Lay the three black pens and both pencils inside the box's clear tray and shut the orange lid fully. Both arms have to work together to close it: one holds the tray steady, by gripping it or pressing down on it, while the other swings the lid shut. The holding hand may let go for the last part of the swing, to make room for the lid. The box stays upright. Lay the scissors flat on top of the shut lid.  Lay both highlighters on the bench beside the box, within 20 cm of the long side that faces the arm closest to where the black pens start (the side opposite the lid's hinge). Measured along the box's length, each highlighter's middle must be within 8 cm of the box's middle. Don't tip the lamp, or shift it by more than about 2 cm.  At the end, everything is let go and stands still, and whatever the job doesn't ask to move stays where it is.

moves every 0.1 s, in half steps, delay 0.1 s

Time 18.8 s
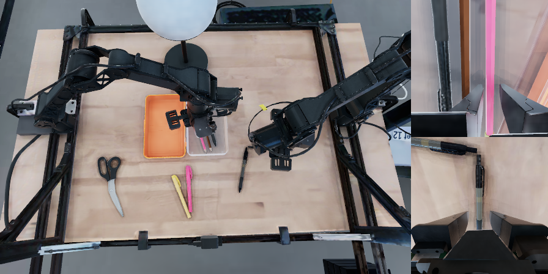C572 R556702304501600501511499599030 L493707323500600495405498470016

hold
R498512499
R500526497
R501526498
R503520500
R500512500500502500469
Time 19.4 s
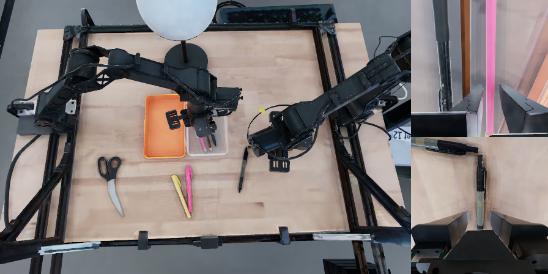C572 R555706303501600501511499599025 L493707323500600495405498470016

R500508500500502500469
R502506501500500500481
R499500504500500500492
R502498504501500498492
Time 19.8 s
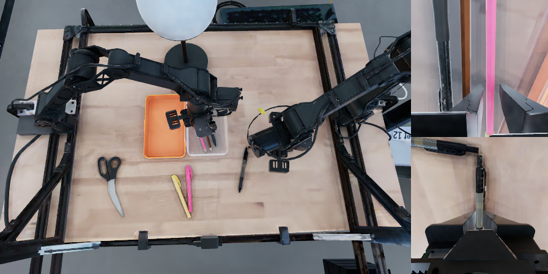C572 R555706303500600500512499599009 L493707323500600495405498470016

R503500502501500498492
R500500500
hold
hold
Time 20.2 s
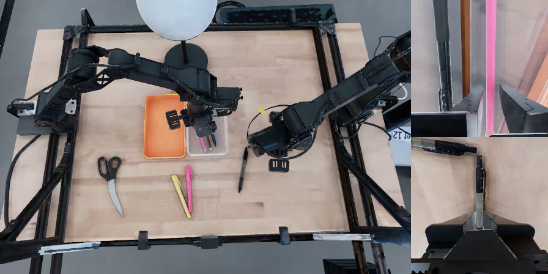C572 R555706303501600501512499599009 L493707323500600495405498470016

hold
R500468500500520500492 L501468498492480490484
R500434500500540500492 L500436497485460480484
R476416510500558500492 L472434495481444472493
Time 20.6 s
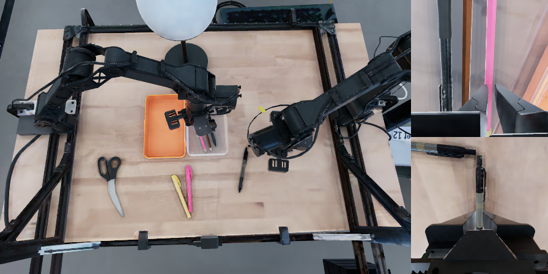C572 R555698304501600501530498596009 L493699322511599490412505453000

R453418521500562500492 L440452495479442471500
R418450537499570502492 L415472492477438469500
R398486548500574500492 L405482492474434467500
R384504553500576500492 L400486493475432466500
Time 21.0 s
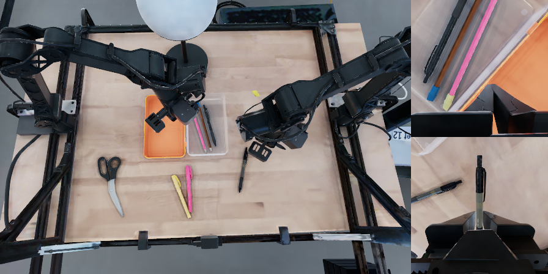C572 R538690311502600501571498570009 L477693320537592487444511418000

R383504552502576501492 L400488493475432466500
R386506552500576500492 L400488493475434466500
R386506552500576500492 L399490495475432466500
R410520542500556500492 L410498496479440471500
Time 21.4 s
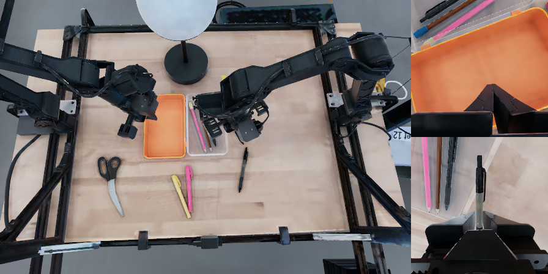C572 R518692319503600501595497531009 L461690319559580496484507402000

R435534530500540500492 L422508496483450476500
R466550513500518500492 L454540499490474486500
R488558504 L483570500499492494500
R501538498500500500514 L497574500
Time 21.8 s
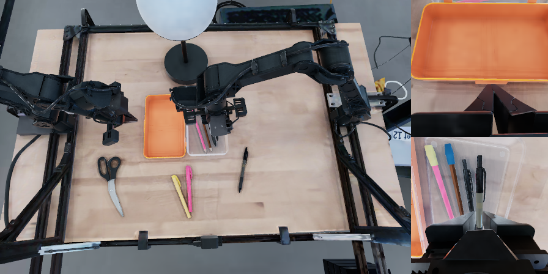C572 R510702322503600501599497513010 L451699319568574505506501400000

R501514498500500500510 L500568497
R497500500499500502507 L500538500
L500512500
hold
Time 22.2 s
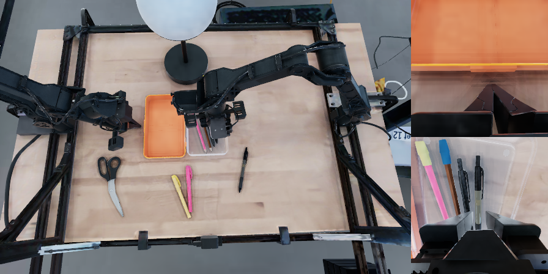C572 R510703322503600501599497513018 L451705319568574505506501400000

hold
hold
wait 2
R503472495500506500500
R505444489500512500500
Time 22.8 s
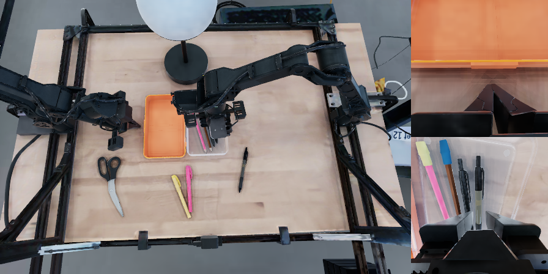C572 R510700322503600501599497512018 L451705319568573505506501400000

R523440460500520500513
R540450433500524500513
R554474409500524500508
R564490398501526498500
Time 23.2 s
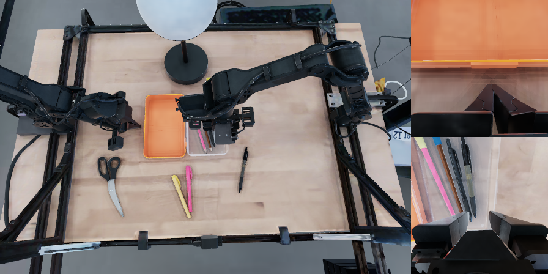C572 R517691310503600501600497498030 L451705319568573505506501400000

R567500393501528498500
R567498393500528500500
R556520413500522500500
R545542429500518500500
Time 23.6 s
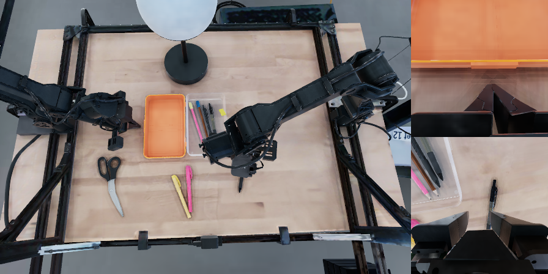C572 R531693288504600501598497479030 L451705319568573505506501400000

R525554461500510500500
R513558482
R502536497
R501512498
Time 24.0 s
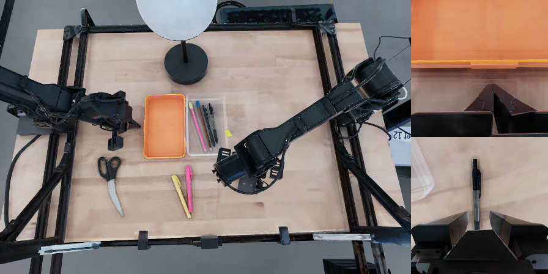C572 R534702284503600501597497476030 L451705319568573505506501400000

hold
hold
hold
hold
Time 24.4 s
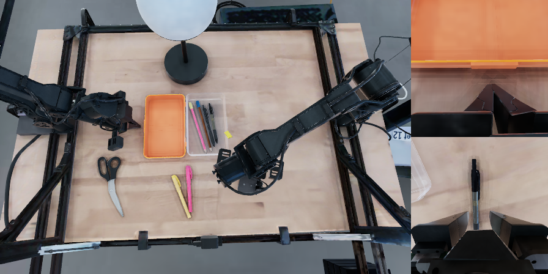C572 R534702284504600502597497476030 L451705319568573505506501400000

R497514500
R494526501
R496528499
R499522502
R500512500500500500469
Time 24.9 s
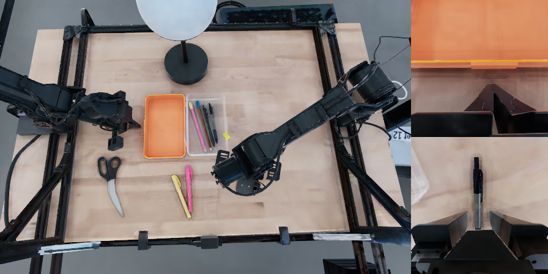C572 R533706284503600501597497476024 L451705319568573505506501400000

R502508501500500500469
R502506501500500500482
R504504501501500498491
R504504501501498498491
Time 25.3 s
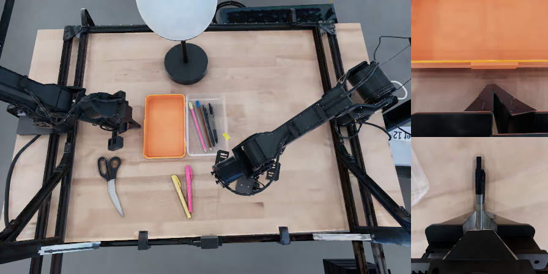C572 R533706284502600501597498476009 L451705319568573505506501400000

R502504501501500498491
R503504502
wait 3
R504504501
R502504501
R497470508500494500491
R494436515500488500491
R470426553500482500492
R449436586499478502492
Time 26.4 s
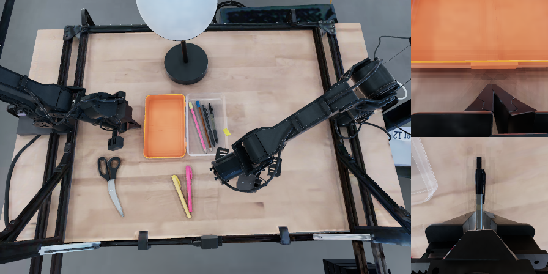C572 R531698288504600502598497483009 L451705319568573505506501400000

R435456613499476502492
R435466620499476502491
R438476616499478502491
R440480610500478500492
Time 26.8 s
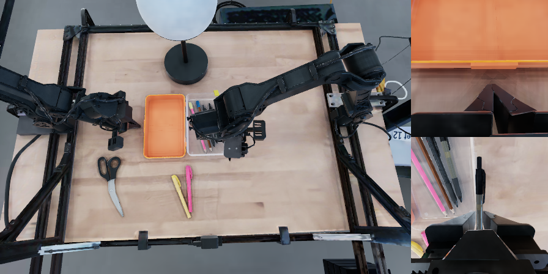C572 R518691312503600501600497499009 L451705319568573505506501400000

R459518572500486500491
R477552540499494502491
R491570513
R495564504
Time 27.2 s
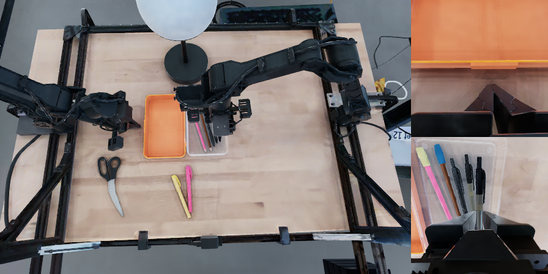C572 R513699322503600501600497505009 L451705319568573505506501400000

R500538500500498500514
R498512499502500501510
R500502500500500500507
hold
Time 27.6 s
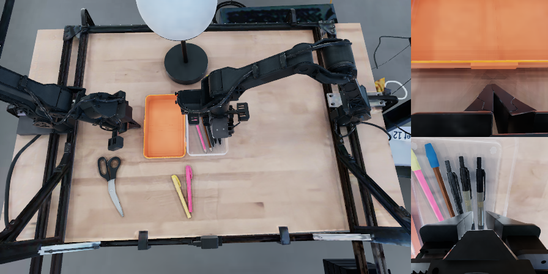C572 R513703322503600501600497505018 L451705319568573505506501400000

hold
hold
hold
R498470499501502506500
R498438499500504510500
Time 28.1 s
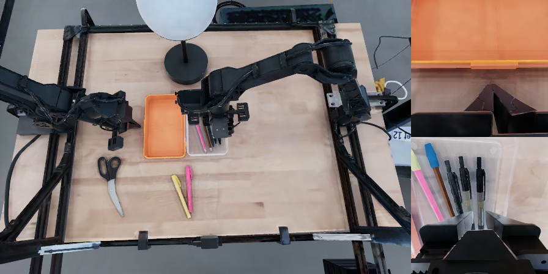C572 R513702322503600501600497505018 L451705319568573505506501400000

R514434476500504514508
R532446451500504514508
R536486445499502512505
R532514451500502510500
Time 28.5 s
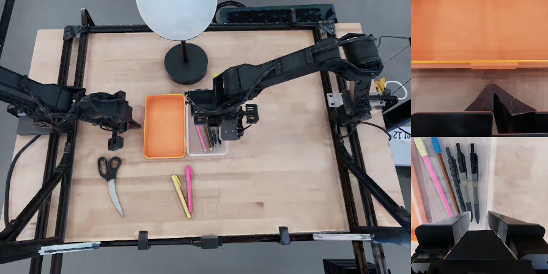C572 R518692315494600500600506502025 L451705319568573505506501400000

R520542475
R506554492
R498534503499500502474
R497510500499500502474
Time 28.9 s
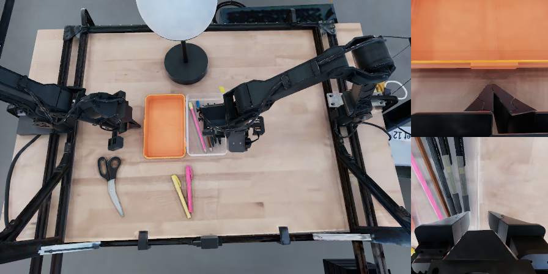C572 R520701312491600501600509501014 L451705319568573505506501400000

R497498498499500502486
R498496499
hold
hold
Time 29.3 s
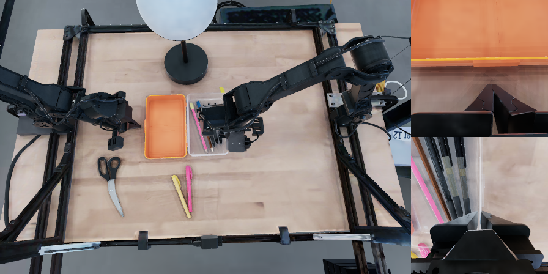C572 R520701312491600501600509502002 L451706319567574506507501400000

hold
L516504501
L535508503497500500500
L535504503
L526502501
L514496500501500498500
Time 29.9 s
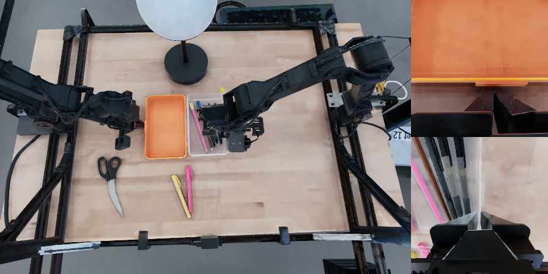C572 R521701312492600501600508502002 L456707319567574505507500400000

L510488500
L506466502501500491500
L503448502499500487500
L491464499500500490500
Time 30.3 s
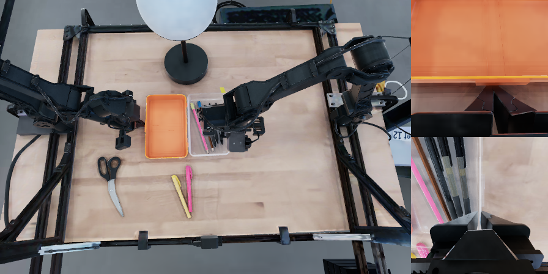C572 R521701312492600500600508502002 L456702319570572505507500400000

L480486498
L488520499500500500500
L499546502499500504500
L519532501500500500500
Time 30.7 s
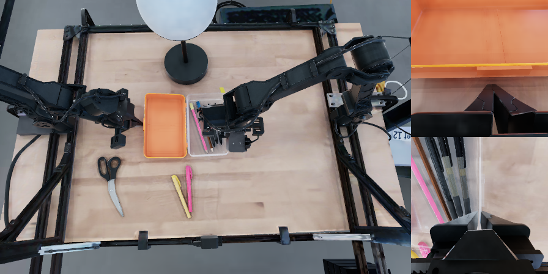C572 R520701312491600500600509502002 L455704319570571505507501400000

L536508501
L529468501
L516438501
L523406502
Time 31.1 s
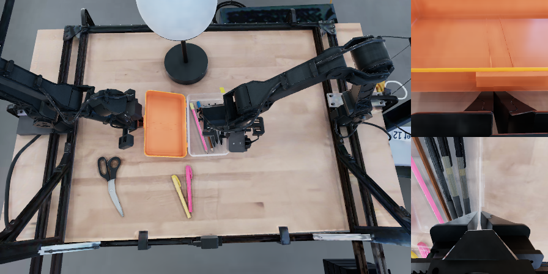C572 R520701312491600500600509502002 L460700319571571505507500400000

L533390501
L557390503
L573404505
L588430503
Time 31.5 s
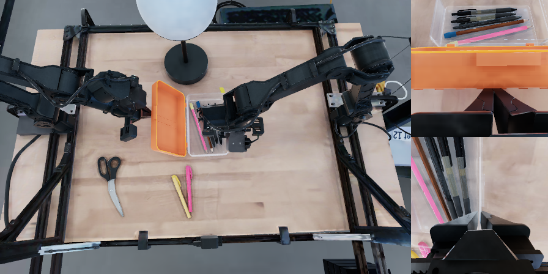C572 R520701312491600500600509502002 L471680320571570505507500400000

L593448504
L575472504
L558486504
R500502500500500500515 L538498502
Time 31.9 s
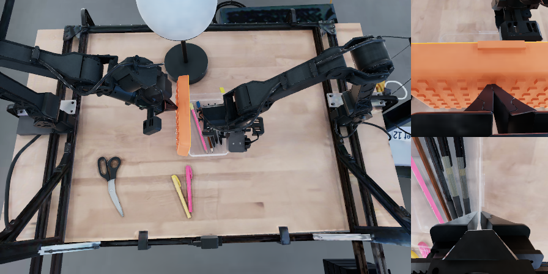C572 R520701312491600500600509502002 L486673321571571505507500400000

R500500500500500500515 L526498501
R510476500500500500511 L517498500
R520452499 L514500500
R561454494 L523502502
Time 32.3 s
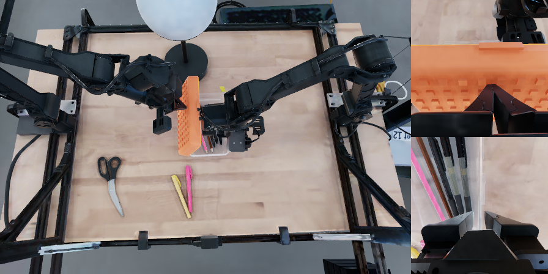C572 R522696312491600500600509502015 L491673321571571505507500400000

R596470489499500504500 L535502503
R619484473499500504518 L554512504500500503500
R625486461499500504518 L568522504500500507500
R596498426499498504511 L573538505499500512500
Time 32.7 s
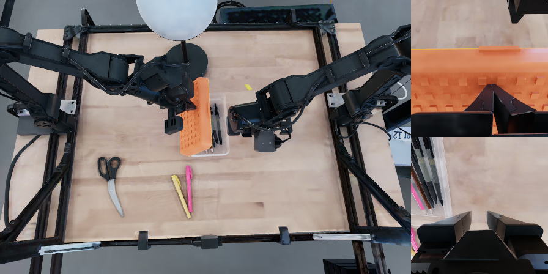C572 R544691307488599500599512502031 L501675321569572505507500400000

R562508394501498506500 L571550503500500514500
R515518374501500506500 L557552503500500514500
R485522372498502506500 L543550501500500514500
R434516402498500506500 L529542501498500513500
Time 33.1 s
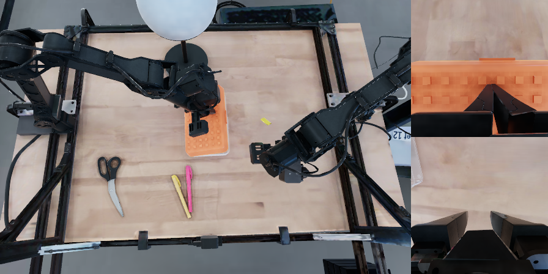C572 R548694282484599500599516503032 L513687322560579505507500400000

R399512432 L519534501499500512500
R371506471501500506500 L512526501501500508500
R365502493501500506500 L508520503501500506500
R361500507499498504500 L504518501
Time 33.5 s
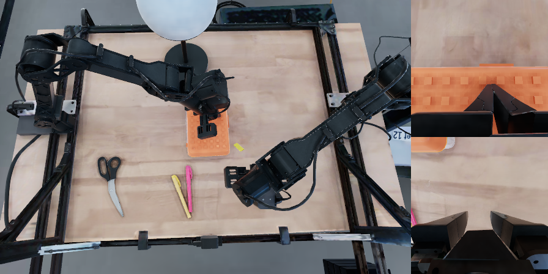C572 R523696276480598501598520504032 L515692322557582504507501400000

R361502507499498504500 L504516501
R364500505 L502520501
R367502505499498504500 L499524502
R400514503 L497520500
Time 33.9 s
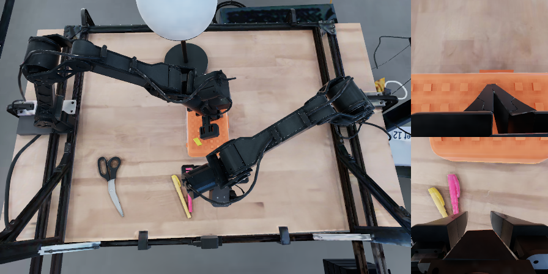C572 R498697276478598500598522504032 L517692322559581504507500400000

R431528501 L494518501
R468522500 L493518500
R491508499 L493516500
L493516500
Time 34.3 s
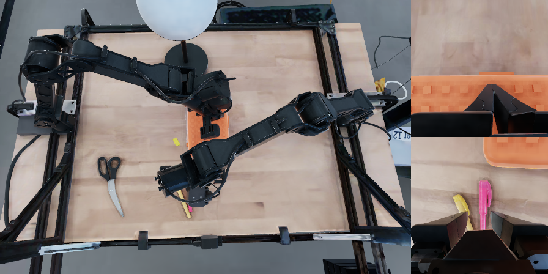C572 R490701277478598500597522505032 L517692322559580504507500400000

L493516503
L493516503
L492518501
L494516501
L493516500
L492518501
L494516501
R502516501 L493516500
R504530498 L492518501
R503532500 L493516500
R501524498 L493516500
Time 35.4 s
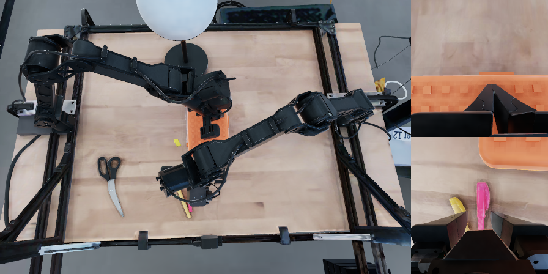C572 R490705277478598500597522505033 L517692322559580504507500400000

R500516500500502500487 L493516500
R500510500500502500487 L493516503
R500510500502500501472 L493516503
R500510500500500500478 L493516500
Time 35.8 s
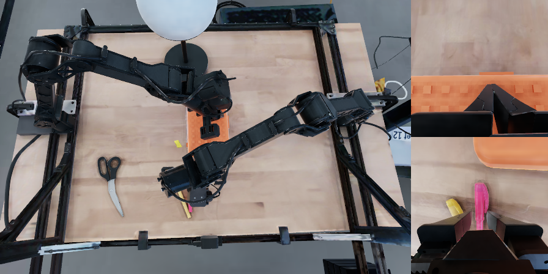C572 R490706277477597499597523504015 L517692322559580504507500400000

R500508500501500498486 L494516501
R502508501501500498486 L493516500
R502506501501500498486 L492518501
R502508501 L494516501
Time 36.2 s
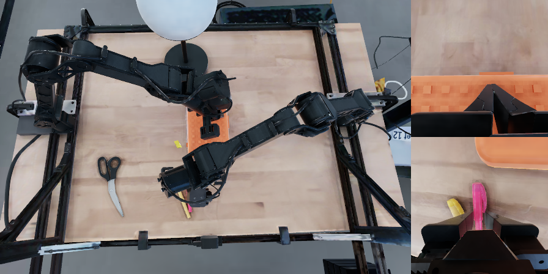C572 R490706276476597499597524504015 L517692322559580504507500400000

R500506500 L493516500
R502506501 L492518501
R502506501 L493516500
R502506501 L493516500
R502470501 L487486501503510510540
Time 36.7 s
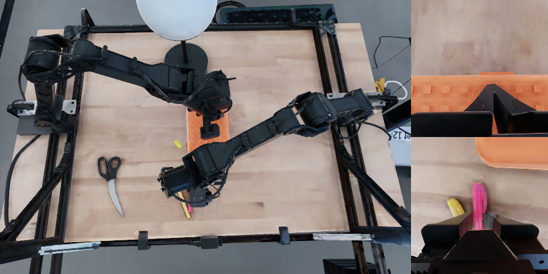C572 R490706276477597500597523505015 L517692322559581504506501400004

R502436501 L482456502505522513540
R508404506498502503490 L445464498510532517540
R515386513496502509490 L416474495511536512534
R548420539499502504490 L383506493511542515520
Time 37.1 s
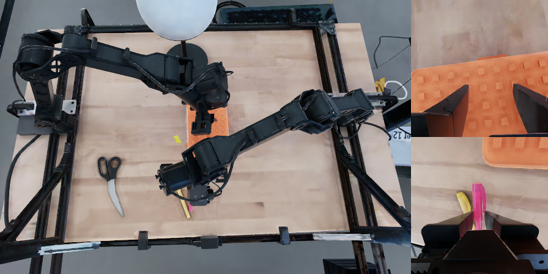C572 R491690278475597499597525504015 L506687321550586498487505401052

R580464561502500494490 L365524491513546519509
R599498579502500494490 L360532487513548519500
R605510584 L359530482513548519500
R609514584 L363532465513548519500
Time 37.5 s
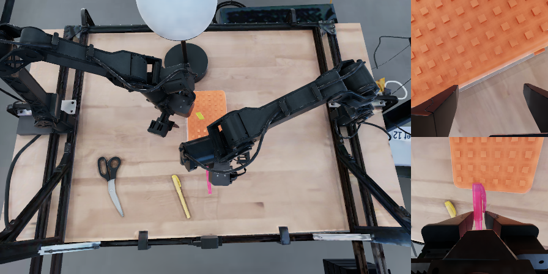C572 R512686294477597500597523503015 L474692317535593490451509413061

R609516584500502500490 L368532451513548519500
R608514586 L379530432513548519500
R607516585 L387530421515550518500
R603518580 L399528407515550518500
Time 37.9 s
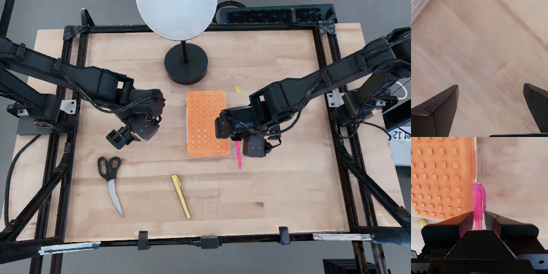C572 R534689312477597500597523502015 L449698304519598489423508437061

R598520576500502503490 L406528397513548519500
R565544550 L414526393513548519500
R535568527 L415526394515546518500
R511570508 L437518416512536514500
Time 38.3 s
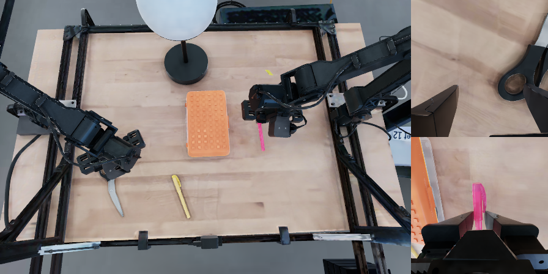C572 R546699321476597500597524501015 L431702284504600495406502466061

R500566503 L453514435509528511500
R497536500500500500514 L477508469504514505500
R498514499498500499508 L491502491
R498500499500500500505
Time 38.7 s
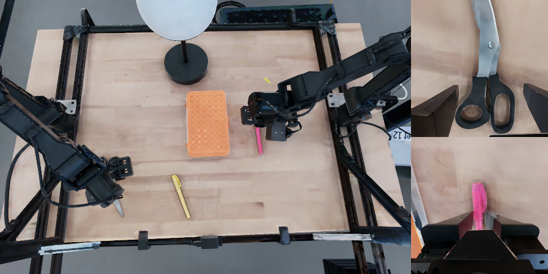C572 R546705321477597500597523501023 L427704279500600497403500474061

hold
hold
hold
hold
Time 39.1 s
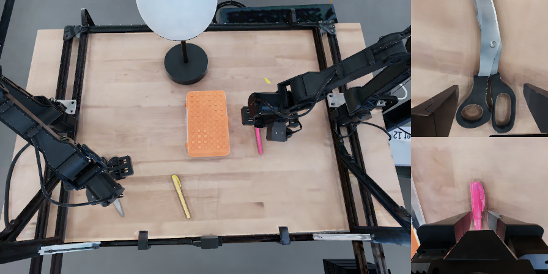C572 R546705320476597500597524502022 L427704278500600498403500474061

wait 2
R495478489499498502500 L505504489
R492456477499496502500 L511508481
R477464435499492504510 L509516484
R464484401499492504510 L505522493
R456496379498490506507 L500522500
